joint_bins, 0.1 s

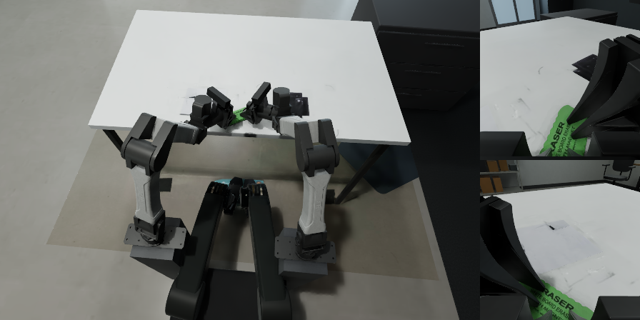R joints 14 122 76 22 -46 -19, 496 -6 24, 43 86 -29, 90 -44 2, 19. L joints -18 112 58 36 21 7, 479 40 25, 74 -60 -30, -63 -77 0, 18. Camera -199 -32 852, 50 2 -87, 8 -100 2

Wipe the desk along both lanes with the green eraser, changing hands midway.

124 124 125 127 124 125 72 122 133 135 126 124 127 68
